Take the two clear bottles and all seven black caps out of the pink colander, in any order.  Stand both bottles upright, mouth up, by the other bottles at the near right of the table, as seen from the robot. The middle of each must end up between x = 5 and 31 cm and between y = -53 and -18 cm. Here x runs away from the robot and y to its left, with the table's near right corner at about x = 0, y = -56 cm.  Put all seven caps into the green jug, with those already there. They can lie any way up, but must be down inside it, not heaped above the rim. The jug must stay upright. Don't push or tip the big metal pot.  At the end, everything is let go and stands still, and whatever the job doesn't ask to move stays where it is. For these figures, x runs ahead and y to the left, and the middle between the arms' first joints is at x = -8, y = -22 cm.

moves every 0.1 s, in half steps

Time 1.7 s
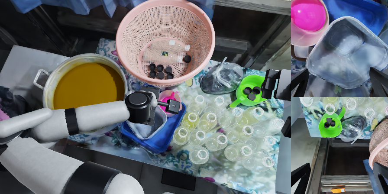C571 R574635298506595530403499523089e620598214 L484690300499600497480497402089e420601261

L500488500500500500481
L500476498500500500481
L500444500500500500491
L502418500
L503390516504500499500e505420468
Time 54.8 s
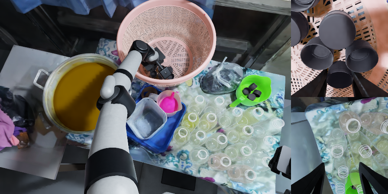C571 R578665249496600495411499545048e601578179 L486727364497600508421502439033e467629289

L503498503502500500490
L502498502500500500490
L503498503500500500495
L501498504502500500495
L500496498500502500495
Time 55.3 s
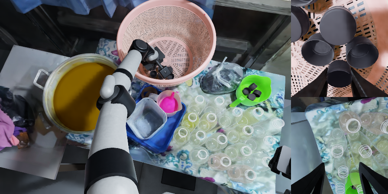C571 R578665249496600495411499545048e601578179 L486726364496600508421502439031e466628289

L500484500500500498505
L497470503
L493456508
L499440513512500497500
L498432511516500499500
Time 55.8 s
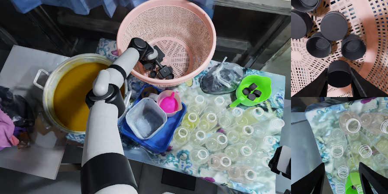C571 R578665249496600495411499545048e601578179 L486719362497600510420504440031e460621288

L504408509515494495500
L506386511514490491500
L517368511506486489500e447430481
L522362510497480488500
L534364505495478487500
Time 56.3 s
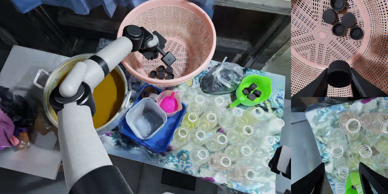C571 R578665249496600495411499545048e601578179 L490692362504599512430512430031e448605284

L541366501495480485500
L560376491494478483500
L572386481494474483500
L594414462494474481500
L608434452496474480500
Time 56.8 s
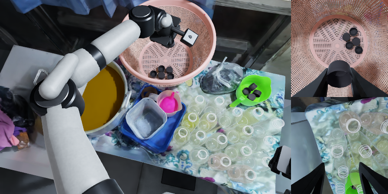C571 R578665249496600495411499545048e601578179 L508665356518598507451515414031e447594281

L615466443498476482500
L615488437501478484500
L622500429499480484500
L622506431499480484500e534532523
L623506433501480484500e539546529
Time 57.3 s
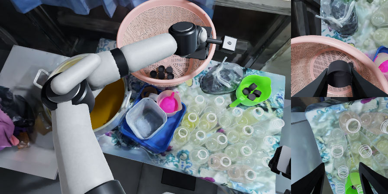C571 R578665249496600495411499545048e601578179 L535663341529595512475520405031e453596284

L623510427498480482500
L622518429497482484500
L625522434497482484500
L623544443497484484500
L619560454497486486500
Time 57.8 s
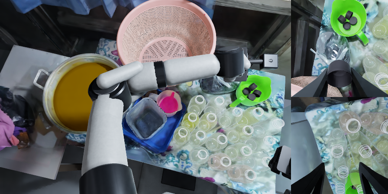C571 R578665249496600495411499545048e601578179 L565671326539591517494521402031e470613290

L601584474496488491500
L594594488498492492500
L579598504501498496500
L567602508
L556586513
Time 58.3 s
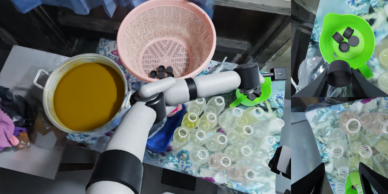C571 R578665249496600495411499545048e601578179 L582696327540590518501519402031e490629287

L549574508e560536475
L546564505e556530474
L542560503
L536544505
L531532504
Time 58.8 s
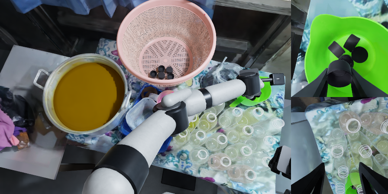C571 R578665249496600495411499545048e601578179 L590713330540590518500519402031e503634281

L527516500
L518510498
L512502499
L506498501
L506496501
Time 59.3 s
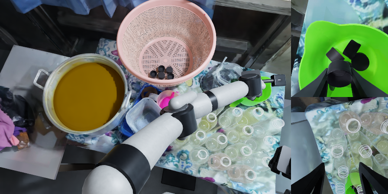C571 R578665249496600495411499545048e601578179 L592716330540590517500519402031e507634279

L504496501
L504496501
L504496501
L504498501
L504498501
L504496501
L505496503
L504496501
L504496501
L504496501
L502496502502498498514
L504496501502498498513
L505496503502500498508
hold
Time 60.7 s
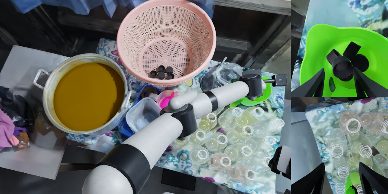C571 R578665249496600495411499545048e601578179 L593715329541589518500519402042e507634279

hold
hold
L498490500
L495482497
L483466496
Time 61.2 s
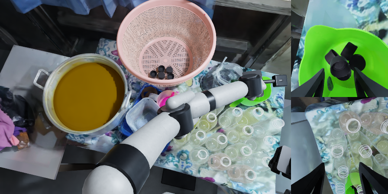C571 R578665249496600495411499545048e601578179 L593713328542589516500518402042e504635281

L475450497
L465432497
L456424495
L450410494
L443400492
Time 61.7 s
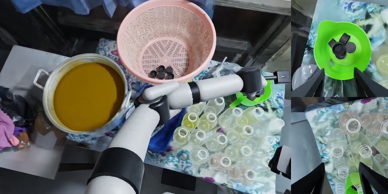C571 R578665249496600495411499545048e601578179 L584694324542589516499518402042e489630287

L434394496501498504500
L425390504
L409402515499494506500
L398416522496492509500
L384438539493490514500
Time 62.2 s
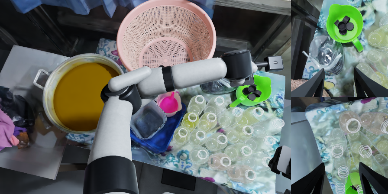C571 R578665249496600495411499545048e601578179 L564671325538591514502515401042e471618290

L380452550491490514500
L378470559489488515500
L380478562489488515500
L381486566489488517500
L378490569492488518500
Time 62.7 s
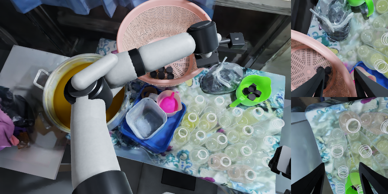C571 R578665249496600495411499545048e601578179 L534666338524597505510503401042e458602288

L380490571491488516500
L382492568489488517500
L382512562489488517500
L385528557489488517500
L401560542487490517500
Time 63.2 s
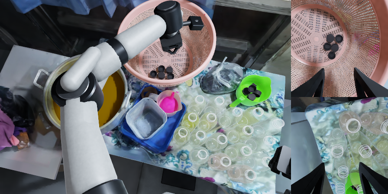C571 R578665249496600495411499545048e601578179 L503669354510599496521494402042e456596286

L415586532489490517500
L451612508488494513500
L464624495488496511500
L476618493491496508500
L484606493493496508500
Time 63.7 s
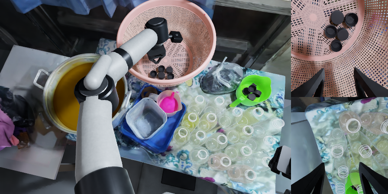C571 R578665249496600495411499545048e601578179 L490696356500599488529488405042e462609289

L491586494495498505500
L495574497497500503500e521550504
L496558499498500502500
L495550495497498503500
L499534496
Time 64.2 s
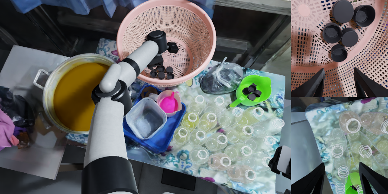C571 R578665249496600495411499545048e601578179 L487712355497599484531486406042e467619290

L502518500
L504508501
L501502504
hold
hold
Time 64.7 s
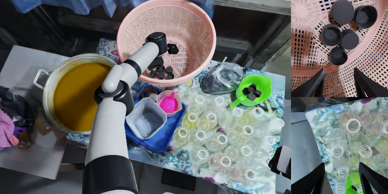C571 R578665249496600495411499545048e601578179 L487714355497599484531486406042e468621290

hold
L500510502500500502517
L498522500500500502517
L499538494500500500509
L496548493
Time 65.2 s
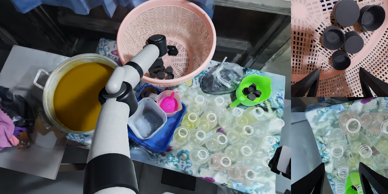C571 R578665249496600495411499545048e601578179 L487719355497599485531486406058e470623290

L496546493
L498538492
L503526495
L502518500
L500508500
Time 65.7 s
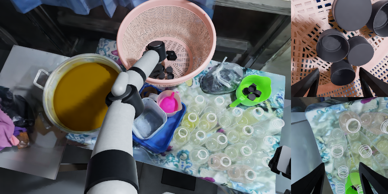C571 R578665249496600495411499545048e601578179 L486726354497599484531486406058e473627290

hold
hold
hold
L500500502500502500495
L502498502500502500495
L502500500500500500490
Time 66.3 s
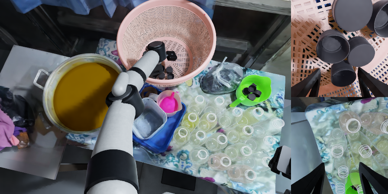C571 R578665249496600495411499545048e601578179 L486726354497599485531486406052e473628290

L500500500500500500490
L500498500500500500490
L500500500500500500490
L500498500500500500490
L500498500500500500490
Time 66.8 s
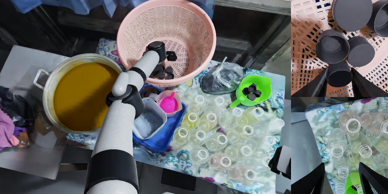C571 R578665249496600495411499545048e601578179 L486726354496599485530486406033e473628290

L502498502500500500490
L502500500500500500490
L500498500500498500495
L498498500500498500495
L497488503500498500495
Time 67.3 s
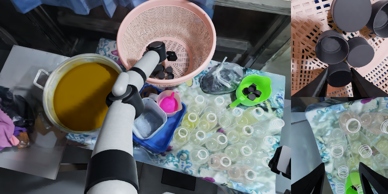C571 R578665249496600495411499545048e601578179 L486726354496599484530486406033e472627290

L495478505500498500505
L492458510502500500500
L489442515506500499500
L494418520512500497500
L496404521518500496500
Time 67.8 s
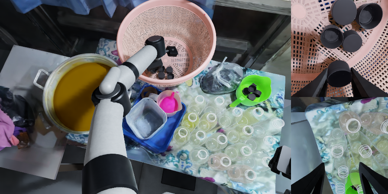C571 R578665249496600495411499545048e601578179 L487714355499599489529490405033e465620289

L506380519514504491500
L511364514508508488500
L519356510503512487500
L528358508501514487500
L549368498503518483500
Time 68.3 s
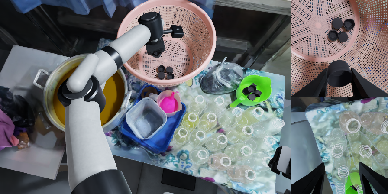C571 R578665249496600495411499545048e601578179 L494682357509599494518492402033e454603286

L567378488502520481500
L590404473504522479500
L607422465507522476500e489486494
L621458452507522476500e495508503
L619490446506520478500
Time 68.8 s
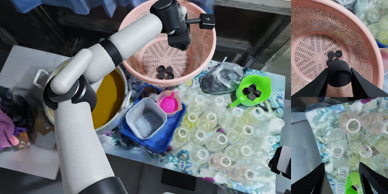C571 R578665249496600495411499545048e601578179 L520662349527596496496497400033e452597285

L618516440504518481500
L628514440504518479500
L632512439506518478500
L631516441506518480500
L627534442504518483500
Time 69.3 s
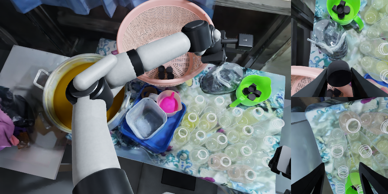C571 R578665249496600495411499545048e601578179 L551667335542590496481504402032e460606288

L626544447504516483500
L618566456503512485500
L607586465502510489500
L592604472501506494500
L587608475
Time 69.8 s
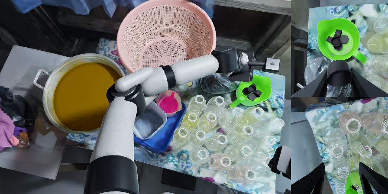C571 R578665249496600495411499545048e601578179 L577686327551586495474509404032e477622290

L573602480
L568596481
L558580486
L550570485
L543550491
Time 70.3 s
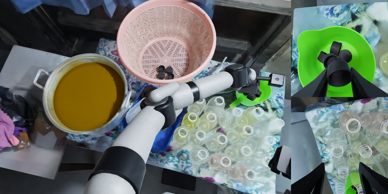C571 R578665249496600495411499545048e601578179 L591709325550586494473509404032e495633285

L535540492
L523526493e532514485
L515516495
L507508496
L502504498
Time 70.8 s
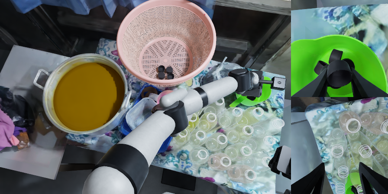C571 R578665249496600495411499545048e601578179 L595714324551586494474509404032e502635282

hold
hold
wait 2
L500500500500500500514
L500500500500502500511
L500500500500502500507
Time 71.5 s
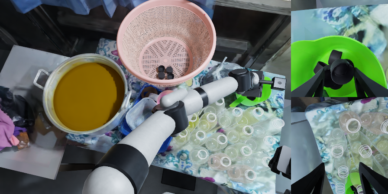C571 R578665249496600495411499545048e601578179 L595714324551586494473509404042e502635282

hold
hold
hold
L494490501
L488480503
L475460505
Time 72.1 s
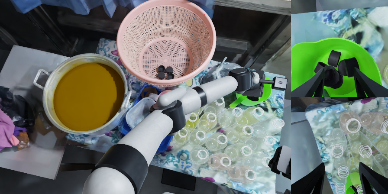C571 R578665249496600495411499545048e601578179 L595711323552585493472509404042e499635283

L461448510
L446424514
L433410512
L424400518
L418398520
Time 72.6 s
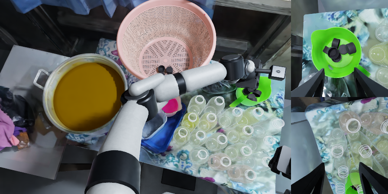C571 R578665249496600495411499545048e601578179 L582689325552585493472509405042e481626289

L409402526501500506500
L404404531504504507500
L392420541506508509500
L387432545506510511500
L380452552507514513500
